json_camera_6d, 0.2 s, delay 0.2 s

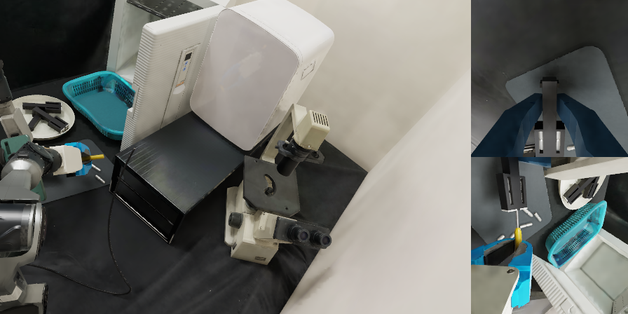R -421 4 968, -10 0 99, -13 -99 -1, 11. L -565 24 928, -4 84 55, -28 -53 80, 15. Camera 879, 35 -66 -67
{"right": {"position": [-0.421, 0.004, 0.968], "rotation": [-0.986, 0.132, -0.103, -0.132, -0.991, -0.011], "gripper": 0.011}, "left": {"position": [-0.565, 0.024, 0.928], "rotation": [-0.958, 0.128, -0.256, -0.284, -0.535, 0.796], "gripper": 0.015}}

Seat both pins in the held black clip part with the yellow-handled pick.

{"right": {"position": [-0.412, 0.001, 0.967], "rotation": [-0.988, 0.128, -0.085, -0.127, -0.992, -0.016], "gripper": 0.006}, "left": {"position": [-0.568, 0.025, 0.926], "rotation": [-0.956, 0.122, -0.266, -0.289, -0.531, 0.797], "gripper": 0.010}}
